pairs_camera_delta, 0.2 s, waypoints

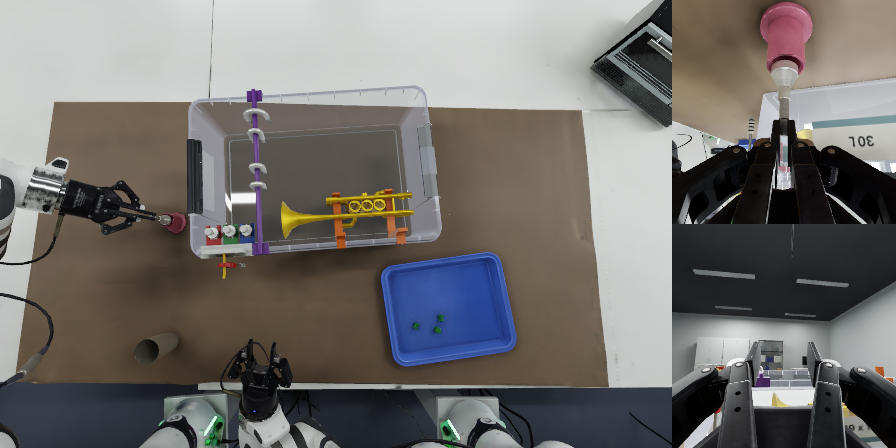R -153 254 646, 12 -90 -41, 99 15 -3, 45. L -458 -20 770, 70 24 67, 20 -97 14, 8. Camera 891, 1 -13 -99

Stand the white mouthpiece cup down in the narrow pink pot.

R: position x=+0 y=+0 z=+0 rotation rx=+0.1 ry=+0.0 rz=+0.1 grip=-1 | L: position x=-2 y=-3 z=-1 rotation rx=+0.5 ry=+0.7 rz=+0.4 grip=-8
